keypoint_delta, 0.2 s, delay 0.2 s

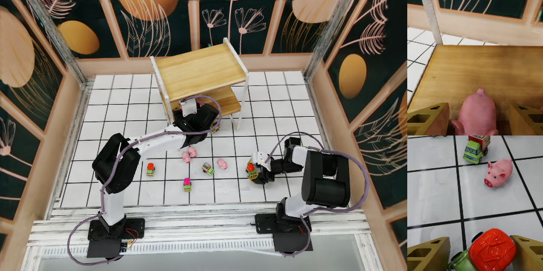R 183 922 382, -82 57 9, 11 -1 99, 49. L -77 787 593, -33 35 88, 93 -1 35, 49. Camera 967, 0 86 51, 100 0 0

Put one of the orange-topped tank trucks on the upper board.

R496478476493488574530490551 L517491436504501501495499498
